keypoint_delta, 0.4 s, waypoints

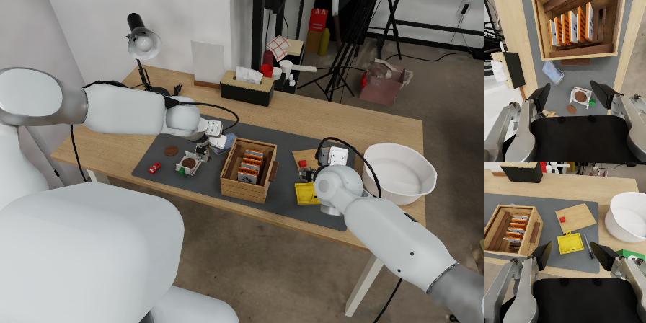R 231 774 620, 11 74 66, 99 1 -17, 75. L -99 808 763, 16 87 46, -22 49 -84, 75. Camera 968, 0 75 66, 100 0 0

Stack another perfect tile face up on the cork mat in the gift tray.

R500500500496500500505500499 L542501477448495530544501482
